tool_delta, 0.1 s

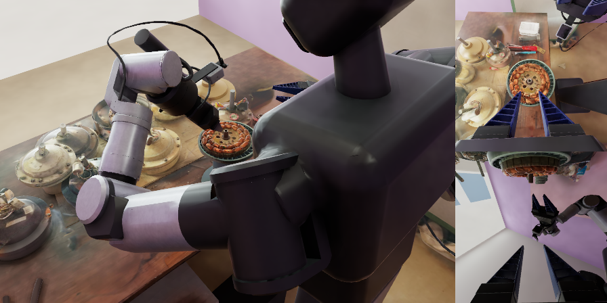R 122 547 804, -97 -21 -10, 10 -1 -99, 43. L -31 612 764, 47 77 44, 68 1 -74, 40. Camera 862, 0 68 74, 100 0 0

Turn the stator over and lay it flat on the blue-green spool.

R500501500500501500499 L500500500500500500500
